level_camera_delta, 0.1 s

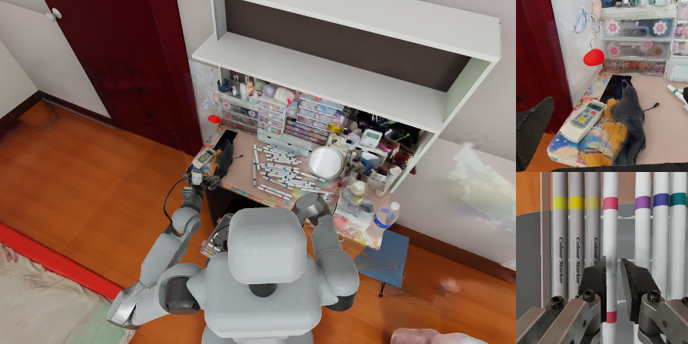R -160 1462 497, -30 94 17, 48 0 87, 16. L -210 1022 722, 9 23 97, 100 0 -9, 100. Camera 1235, 1 83 56, 100 -2 0

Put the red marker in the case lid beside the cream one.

R500490500500500500499
